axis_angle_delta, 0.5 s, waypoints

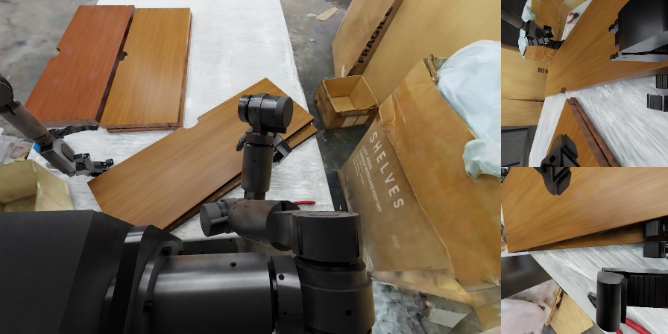R 393 -341 101, -24 73 -65, 24 69 68, 119, tips -61 -29 152, -97 -162 147, -74 -183 144, -6 -90 62. L 444 205 109, 63 -74 -23, -54 -21 -82, 124, tips -61 50 146, -92 187 128, -75 221 118, -11 105 32. Camera 27 -297 758, 44 -4 -90, -4 -100 2

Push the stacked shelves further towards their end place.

right position: 0.2 -0.2 0.0; rotation: -0.87 -0.14 0.48 0.1; gripper: 12.4; thumb: 0.0 -0.1 0.0; index: 0.0 0.1 0.0; middle: 0.0 0.0 0.0; ring: 0.0 0.0 0.0
left position: -0.1 -0.4 0.0; rotation: -0.87 0.17 -0.46 0.5; gripper: 12.4; thumb: 0.1 0.1 0.0; index: 0.1 -0.2 0.0; middle: 0.0 0.0 0.0; ring: 0.0 0.0 0.0
